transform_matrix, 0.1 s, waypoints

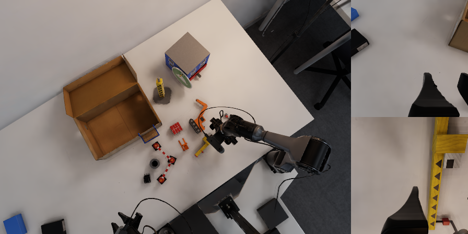R 234 -153 66, -1 4 -100, 99 17 0, 63. L 189 373 208, 72 32 -62, 40 -92 -2, 35. Camera 270 65 1088, 13 -9 -99, -56 -83 0
right matrix: -0.172 0.985 -0.010 0.234 0.984 0.172 0.040 -0.153 0.041 -0.003 -0.999 0.066; gripper: 0.063
left matrix: 0.571 0.399 0.718 0.189 0.235 -0.917 0.322 0.373 0.787 -0.015 -0.617 0.208; gripper: 0.035

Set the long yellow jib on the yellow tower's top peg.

right matrix: -0.167 0.986 -0.008 0.235 0.985 0.167 0.033 -0.151 0.034 -0.002 -0.999 0.048; gripper: 0.036
left matrix: 0.578 0.400 0.711 0.189 0.240 -0.916 0.321 0.373 0.780 -0.015 -0.625 0.207; gripper: 0.036
